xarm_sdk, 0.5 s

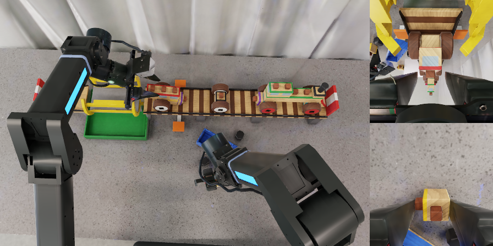R 257 -103 16, 0 0 -100, -18 98 0, 42. L 500 89 156, -3 -79 -62, 100 -4 0, 46. Camera 150 3 845, 33 1 -94, -1 -100 -1
right.set_servo_cartesian([256.9, -102.8, 16.1, -180.0, 0.0, -169.4])
right.set_gripper_position(430)
left.set_servo_cartesian([499.6, 88.7, 156.5, -179.7, 51.9, 88.2])
left.set_gripper_position(463)

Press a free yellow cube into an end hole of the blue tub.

right.set_servo_cartesian([277.6, -94.0, 73.7, -186.3, 1.5, -170.9])
right.set_gripper_position(0)
left.set_servo_cartesian([472.2, 66.4, 203.3, -185.1, 56.9, 82.5])
left.set_gripper_position(474)
